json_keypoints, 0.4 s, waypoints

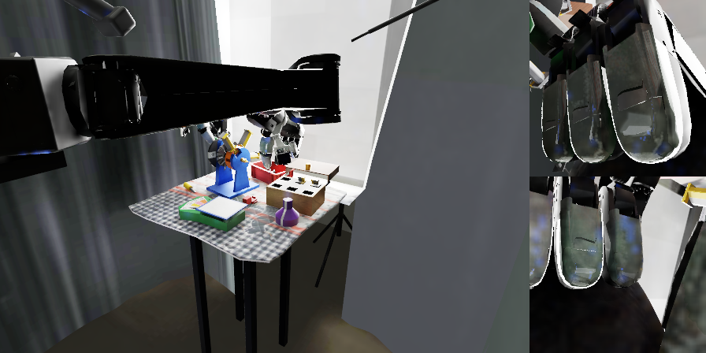R 513 -74 121, 1 76 -65, -100 7 6, 30, tips 52 102 66, 58 49 73, 21 78 1, 33 77 -15, 45 76 -30. L 512 155 150, -26 -79 -55, 96 -17 -21, 12, tips 28 -99 67, 31 -62 74, 12 -85 1, 27 -83 -11, 43 -81 -24. Camera -200 -564 416, 75 55 -37, 59 -81 0
{"right": {"points": [511.3, -165.3, 199.0, 537.8, -76.2, 119.1, 487.8, -72.6, 122.2], "thumb": [52.2, 101.5, 66.0], "index": [58.1, 48.7, 72.8], "middle": [21.4, 78.4, 1.3], "ring": [33.1, 76.6, -14.6], "little": [45.5, 76.0, -30.3]}, "left": {"points": [543.0, 250.2, 216.7, 527.1, 152.4, 147.1, 495.9, 158.1, 153.9], "thumb": [28.5, -98.6, 67.1], "index": [30.7, -61.8, 73.7], "middle": [11.7, -84.8, 1.2], "ring": [27.5, -83.1, -11.3], "little": [43.3, -81.3, -23.8]}}

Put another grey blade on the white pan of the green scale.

{"right": {"points": [587.5, -220.6, 182.6, 576.6, -135.7, 95.1, 530.4, -145.2, 104.9], "thumb": [52.2, 101.4, 66.0], "index": [58.1, 48.8, 72.8]}, "left": {"points": [542.2, 250.5, 215.3, 519.9, 154.5, 146.2, 500.6, 158.0, 150.4], "thumb": [28.4, -98.8, 67.2], "index": [30.7, -62.4, 73.5]}}
